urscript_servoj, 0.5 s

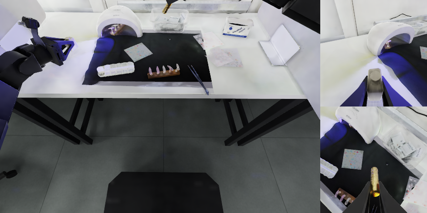R joints -82 19 75 -79 -75 -15 67, 704 -5 188, 44 37 -82, 67 -74 3, 14. L joints 25 -40 -7 70 42 -35 -17, 683 364 52, 87 -45 -21, -46 -89 -1, 20. Torso joints 140. Base. Camera 219 24 390, 50 0 -86, 1 -100 1
servoj([-1.4301, 0.3403, 1.3028, -1.3790, -1.3165, -0.2621, 1.1634]) # right
rq_move(219) # right
servoj([0.4330, -0.6996, -0.1294, 1.2153, 0.7326, -0.6140, -0.3024]) # left
rq_move(203) # left
set_torso([0.140])
set_base([0.000, 0.000, 0.0000])

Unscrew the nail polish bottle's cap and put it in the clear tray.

servoj([-1.3578, 0.2745, 1.3050, -1.2181, -1.2311, -0.3604, 0.9687]) # right
rq_move(255) # right
servoj([0.4326, -0.6996, -0.1354, 1.1926, 0.7198, -0.6218, -0.2822]) # left
rq_move(234) # left
set_base([0.000, 0.000, 0.0006])
